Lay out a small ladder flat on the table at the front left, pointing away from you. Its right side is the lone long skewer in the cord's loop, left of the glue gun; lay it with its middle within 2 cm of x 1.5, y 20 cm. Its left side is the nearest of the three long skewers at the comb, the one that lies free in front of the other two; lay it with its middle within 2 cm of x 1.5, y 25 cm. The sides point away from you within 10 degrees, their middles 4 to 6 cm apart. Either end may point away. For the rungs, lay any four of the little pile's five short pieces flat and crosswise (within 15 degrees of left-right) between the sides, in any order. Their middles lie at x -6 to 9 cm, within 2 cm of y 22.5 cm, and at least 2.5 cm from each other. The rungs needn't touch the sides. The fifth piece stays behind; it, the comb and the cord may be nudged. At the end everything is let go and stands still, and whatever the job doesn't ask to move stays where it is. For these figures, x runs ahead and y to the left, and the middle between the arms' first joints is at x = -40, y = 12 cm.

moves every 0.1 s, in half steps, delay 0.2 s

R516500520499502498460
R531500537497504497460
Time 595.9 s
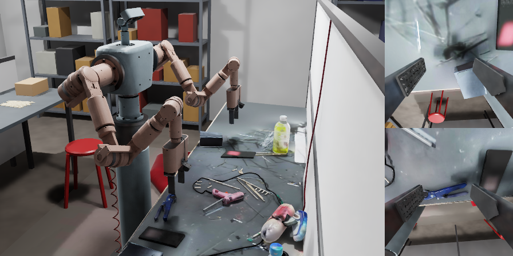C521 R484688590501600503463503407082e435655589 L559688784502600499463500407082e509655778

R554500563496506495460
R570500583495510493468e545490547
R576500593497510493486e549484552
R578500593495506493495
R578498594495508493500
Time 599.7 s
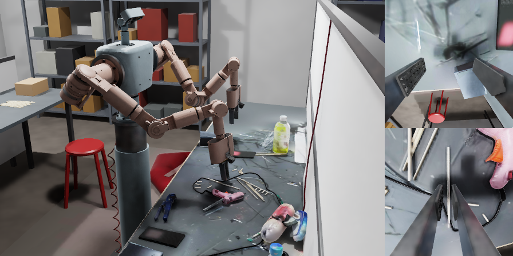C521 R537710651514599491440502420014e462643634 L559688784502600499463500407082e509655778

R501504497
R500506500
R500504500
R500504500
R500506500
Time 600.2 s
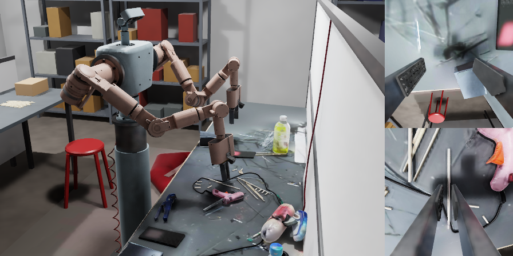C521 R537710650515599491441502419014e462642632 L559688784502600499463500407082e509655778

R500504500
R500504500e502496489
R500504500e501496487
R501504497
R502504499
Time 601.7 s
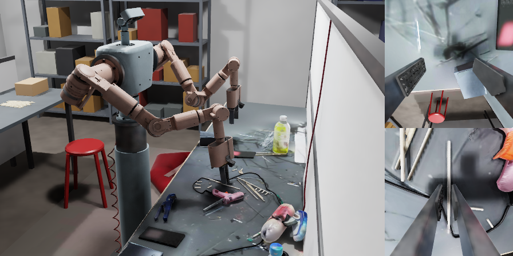C521 R537714651514599492441502420014e462642631 L559688784502600499463500407082e509655778

R500504500
R500504500
R500504500
hold
R500504500
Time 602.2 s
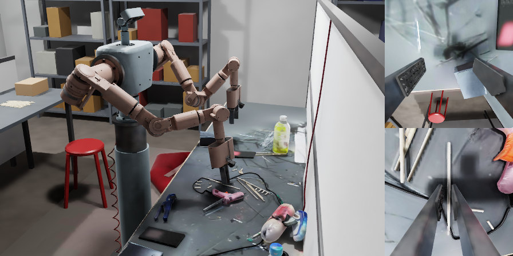C521 R537715650515599491441502419014e462641630 L559688784502600499463500407082e509655778

R500506500
R500504500
R500504500
R501506502
R501506502e503494490
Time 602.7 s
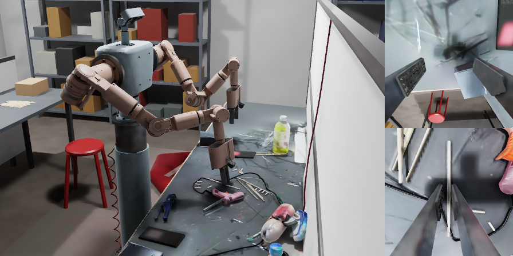C521 R537715650515599491441502420014e462641630 L559688784502600499463500407082e509655778

Re502494489
R501500497
R501504497
R502506499
R500500500
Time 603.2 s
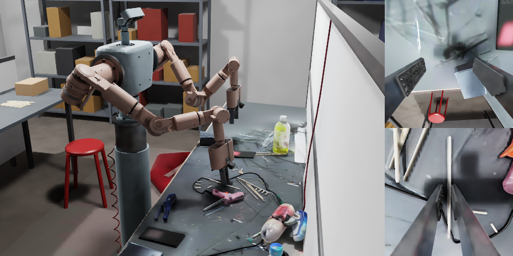C521 R537717650514599492441502419014e462641629 L559688784502600499463500407082e509655778

R500500500
hold
R499500498
R497498499
R498498501
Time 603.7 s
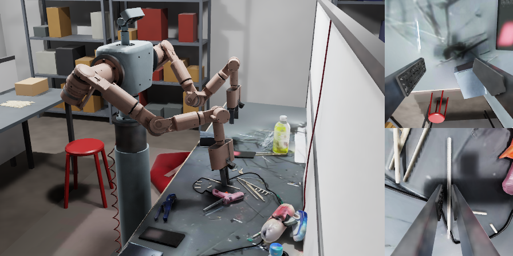C521 R537717650515599492441502419014e462641629 L559688784502600499463500407082e509655778

hold
hold
hold
R499502498500500500486
R500502500500500500486
hold
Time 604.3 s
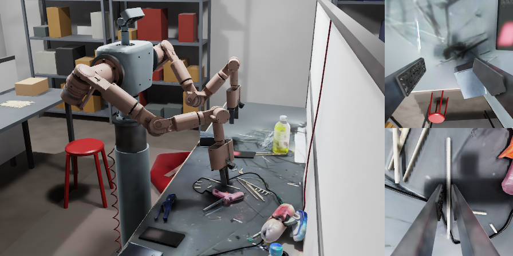C521 R537717650515599491441502420009e462641629 L559688784502600499463500407082e509655778

hold
R500490500
R500480500
R500466500
R499454503
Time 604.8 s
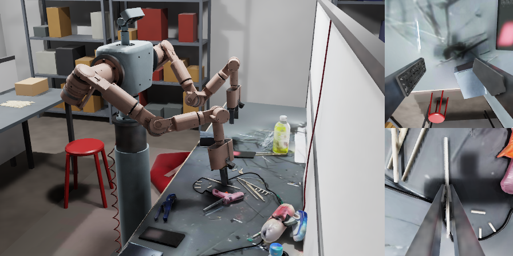C521 R536716650514599491441501420004e462641629 L559688784502600499463500407082e509655778

R501472502
R502492499
hold
hold
hold
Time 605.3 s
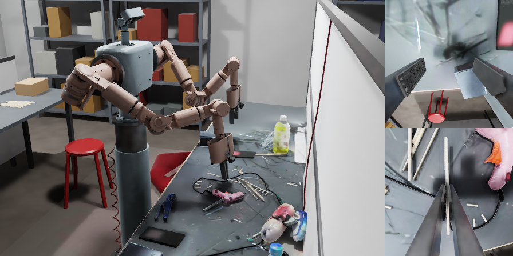C521 R537709650515599491441501419004e463639628 L559688784502600499463500407082e509655778

hold
R497486516502496499497
R496472534504494499497
R490482570507490497497
R485494602511486494497
R480500617512484493497
R479502619513484495497
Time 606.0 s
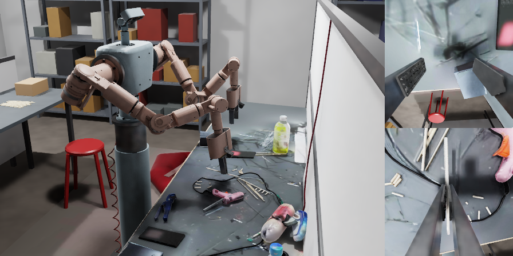C521 R535706660517598496445506417004e463640630 L559688784502600499463500407082e509655778

R479502621513484495497
R481500620514482492497
R481508610512484493497
R483516596509486495497
R486528571507490497497e493506520
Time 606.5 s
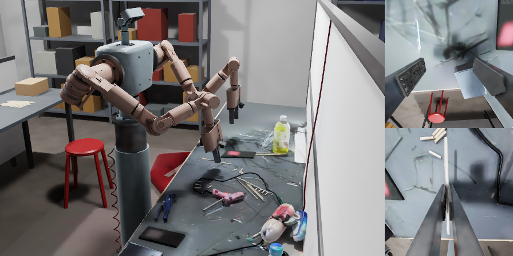C521 R530706690522597510458519411004e460644640 L559688784502600499463500407082e509655778

R490540548506494498497e494506507
R498536522
R498530507
R499516503500500500514
R498504501500500500511
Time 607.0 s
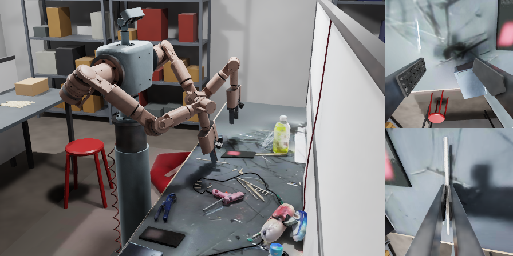C521 R528714704524596516465524410004e458647645 L559688784502600499463500407082e509655778

R501500502
hold
hold
hold
hold
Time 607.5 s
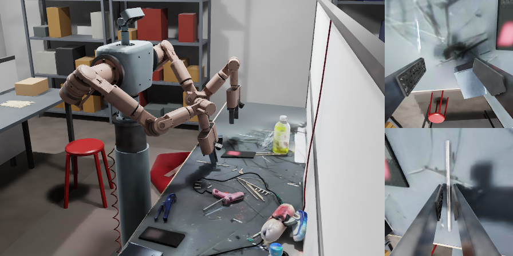C521 R528715704524596516465524410015e457647645 L559688784502600499463500407082e509655778

hold
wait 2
R499476496 L500500472497504497460
R498450494 L500500444493510494460
R491424471499500503500 L498502409491516493460
R483410449 L496504386488520490468
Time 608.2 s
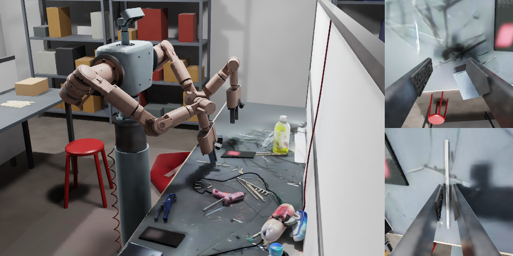C521 R527713704523596516465524409015e458647644 L559688781504600498461500408052e508656777

R477422421497500503540 L496504375487522488486
R469442401496498506540e510484419 L495504374487522488495e482520503
R464462387494500507540e502492409 L495504374487524488500
R464476381494500507528 L496504375489524489500
R463488379495500508510 L497504377489522489500e496510508
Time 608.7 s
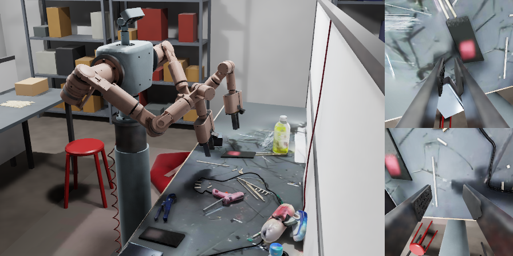C521 R521694687519597514466520408063e461643631 L559688751513598485445494417016e501657770

R461496378495502508500 L496504375487522488500e498508507
R459496379494502507500 L495504378487522488500
R459496379494500507500 L495504378487522488500
R459498379495500508500 L495502374487522488500e511494500
R459498379495500508500e462502427 L496502375489522487500e517490500
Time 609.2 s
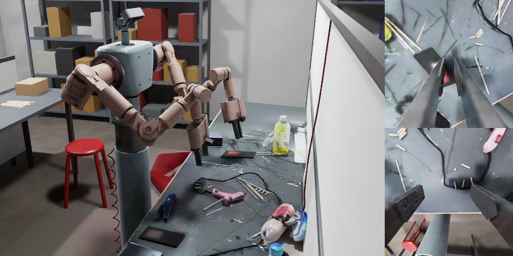C521 R510691656513599510464514408081e456643608 L559689718519594470429493430015e500659770

R459496381495502508500e458500428 L497504377489522487500
R457496381495502508500 L498502377487522488500
R460496383494500507500 L497502377487522488500e527474492
R460496387494502507500 L498504377487522488500e534468494
R465496402496502506500 L499516379489522487500
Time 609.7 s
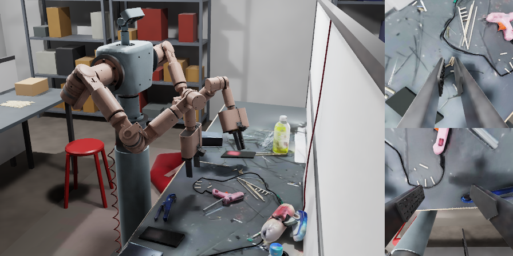C521 R500690626505600505465507407081e446642589 L557690684522587455415494447015e502656768

R470498415498502505500 L498524381489520487500
R475498434498502505500 L496544399490516491500e527462488
R481498449 L501560416493514492500e530460489
R490498474 L502566448495510493500
R496500491 L500566472497506497500
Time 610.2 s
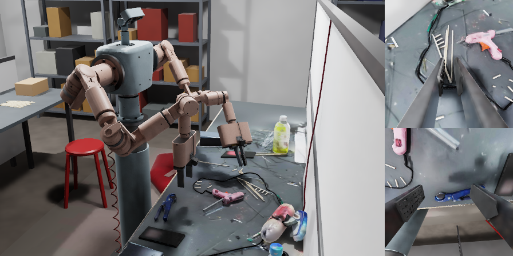C521 R492689604501600502464502407081e436639576 L556698653521579442407498464015e508647764

L500554487
L500538496
L499518498
L500504500
hold
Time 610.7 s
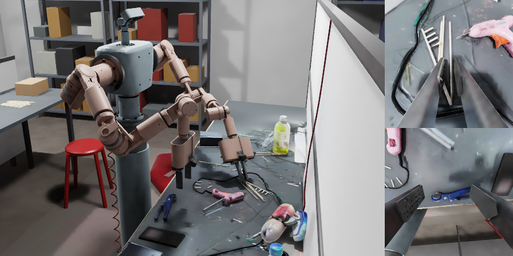C521 R491689602500600502464502407081e435638575 L557711648520577440406499467015e510643762

hold
L497502499
L497502497
L497502499
L496502500500498500500
L496502500
L495502498
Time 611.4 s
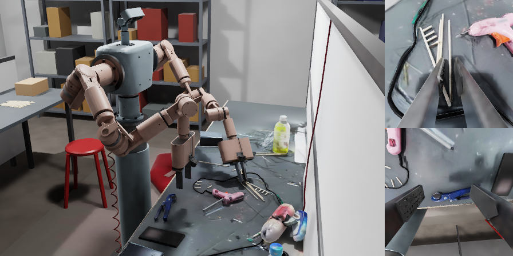C521 R491689602500600502464502407081e435638575 L557712647521577440406499467015e510643762

L497504499
L500506500
L500504500
L500504500
L500506500
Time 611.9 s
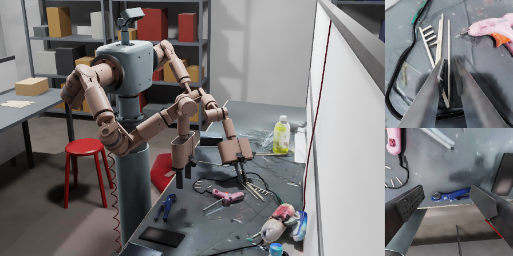C521 R491689602500600502464502407081e435638575 L556712647521577440406500466015e510643762

L500504500
L500504500
L500504500
L500504500
L500504500
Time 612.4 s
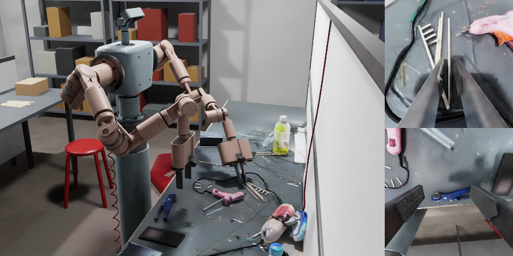C521 R491689602500600502464502407082e435638575 L556714647521577440406500466015e510643762

L500504500
L500504500
L500504500
L500506500
L500506500
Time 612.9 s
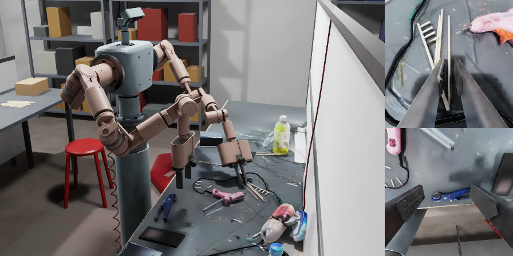C521 R491689602500600502464502407082e435638575 L556715647521577440406500466015e510643762

hold
L499502498
L500504500
L500504500
L500504500
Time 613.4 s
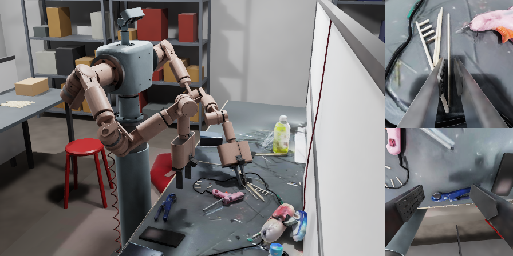C521 R491689602500600502464502407082e435638575 L556716647521577440406499466015e510643762

L500500500
L500500500
hold
hold
L500502500500500500486
L500502500500500500486
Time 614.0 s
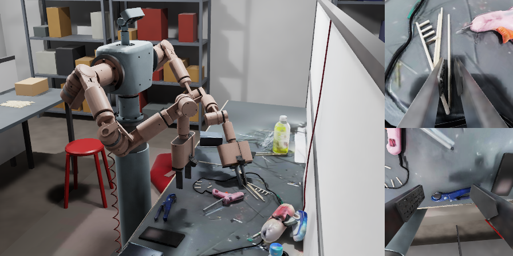C521 R491689602500600502464502407082e435638575 L556716647521577440406500466015e510642761

hold
hold
L499492503
L499482503
L494466502
L491454505
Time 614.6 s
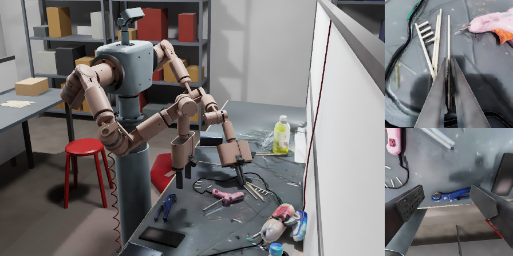C521 R491689602500600502464502407082e435638575 L555715647521577440406499467003e510643762

L495470504
L501492502e494508500
Le492506496
hold
hold
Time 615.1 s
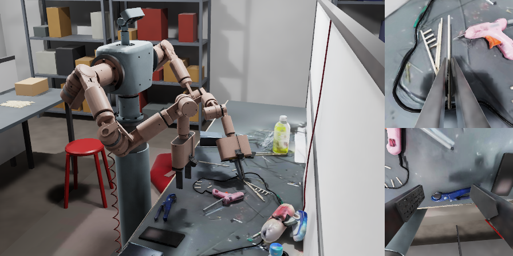C521 R491689602500600502464502407082e435638575 L555709648521577440406499466003e511644764

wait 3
L489494521500492500498
L480490544502484499498
L464498580501474497498
L454506609503466497498
L444510619503464497498
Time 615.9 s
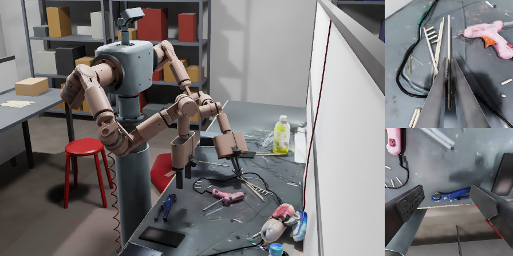C521 R491689602500600502464502407082e435638575 L551706654526577442410499457003e508651769

L443508622502462499498e401592550
L441510622502462499498e386582539
L439512621503460501498
L436508620503462501498
L439504621502462499498e388544532
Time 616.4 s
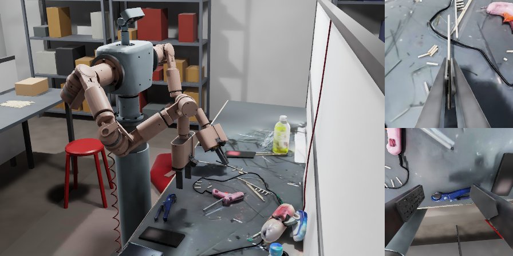C521 R491689602500600502464502407082e435638575 L538707685547577456430501428003e489673784

L444508613502464499498e382536527
L445512604501466502498
L457524578500474500498
L468538557502482499498e423512529
L482540532503490501498e435506520
